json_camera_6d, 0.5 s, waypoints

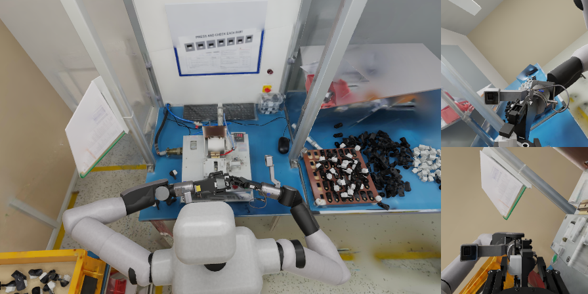R 34 132 1022, -97 -26 -3, -1 -9 100, 43. L 25 144 1026, 99 -16 5, 16 98 9, 51. Camera 1158, -3 -56 -83
{"right": {"position": [0.034, 0.132, 1.022], "rotation": [0.260, -0.962, -0.081, -0.012, -0.087, 0.996], "gripper": 0.043}, "left": {"position": [0.025, 0.144, 1.026], "rotation": [0.065, 0.080, -0.995, 0.158, 0.983, 0.090], "gripper": 0.051}}

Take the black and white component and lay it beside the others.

{"right": {"position": [0.105, 0.146, 1.017], "rotation": [0.261, -0.962, -0.081, -0.012, -0.087, 0.996], "gripper": 0.043}, "left": {"position": [-0.077, 0.143, 1.049], "rotation": [0.285, 0.123, -0.951, -0.028, 0.992, 0.120], "gripper": 0.009}}
